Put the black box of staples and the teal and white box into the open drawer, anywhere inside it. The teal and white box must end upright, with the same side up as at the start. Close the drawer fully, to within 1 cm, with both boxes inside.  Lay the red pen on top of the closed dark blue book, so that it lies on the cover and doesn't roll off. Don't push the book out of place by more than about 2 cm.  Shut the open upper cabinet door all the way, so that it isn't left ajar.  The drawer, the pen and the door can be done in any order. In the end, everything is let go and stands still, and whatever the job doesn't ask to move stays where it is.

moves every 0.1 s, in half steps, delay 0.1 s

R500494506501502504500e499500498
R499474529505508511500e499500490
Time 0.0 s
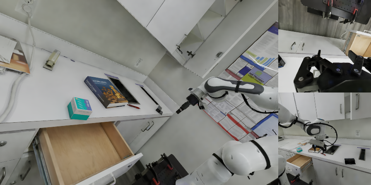C517 R621557457480597485450476417088e685452365

R500442562514516523500e496500478
R509400603524524537500e493502465
R524356638537530548500e487502452
R550316660549536553500e482504441
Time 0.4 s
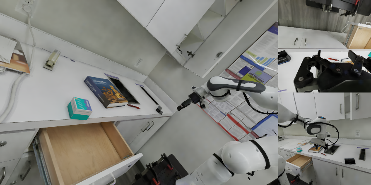C517 R621547468465593495444475421088e684452362

R581282673560542555500e474504434
R567334623545530538500e479504452
R589320617550532532500e471504454
R612300617558536530500e461502454
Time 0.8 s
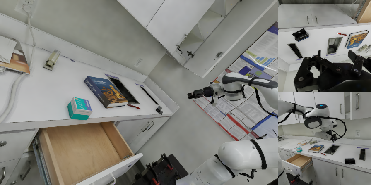C517 R632520490446580526434479427088e681453354

R648268622568544532500e449502454
R619322584553532519500e458502466
R631324565552534515500e456502468
R629326551553534511500e456502472
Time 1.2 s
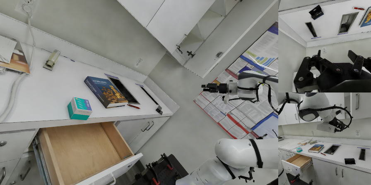C517 R652491504444559558423488438088e676454348

R637322542554536509500e453502477
R627342527547532504500e456502481
R593384515533522502500e466500488
R550432510520512499500e478500495
